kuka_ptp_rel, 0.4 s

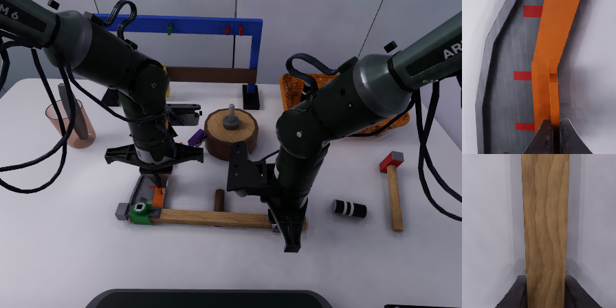R joints 44 108 -44 2 33 -45, 187 -117 20, -4 -1 -100, 100 -5 -4, 20. L joints -36 114 -63 2 45 -42, 263 103 33, -4 2 -100, 5 -100 -2, 4. Camera -19 -18 439, 65 -3 -76, 0 -100 3

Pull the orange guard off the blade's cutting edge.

R: GRIP(0.0)
L: PTP_REL {A1 -0.41, A2 0.28, A3 -0.42, A4 0.42, A5 0.05, A6 -1.15}
L: GRIP(0.0)
